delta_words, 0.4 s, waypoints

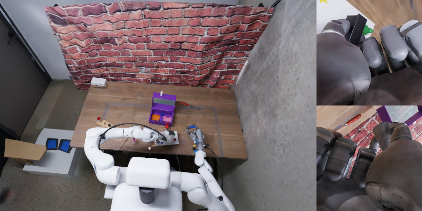R 268 1305 664, -62 44 65, -72 1 -69, 24, tips -58 -148 233, -57 -181 234, -28 -144 134, -8 -148 132, 10 -153 129. L 91 1335 612, -6 71 71, 100 0 9, 11, tips -62 155 215, -63 176 216, -32 146 134, -10 144 129, 6 152 117. Camera 1440, 2 83 56, 100 -2 0

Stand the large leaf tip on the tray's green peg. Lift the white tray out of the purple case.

R right 0 tipaway 0 close 24t500500500i500500500 L right 4 down 28 near 15 tipaway 0 close 11t500500500i500500500
